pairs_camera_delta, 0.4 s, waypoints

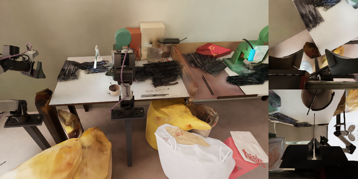R -176 -101 1074, -65 47 60, -20 66 -73, 3. L -609 -96 1028, 30 0 95, 92 27 -29, 87. Camera 818, 0 -73 -68

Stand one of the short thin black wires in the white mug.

R: position x=+3 y=+29 z=+27 rotation rx=-0.1 ry=-0.1 rz=-0.5 grip=-3 | L: position x=+0 y=+0 z=+0 rotation rx=+0.0 ry=+0.0 rz=+0.1 grip=-1
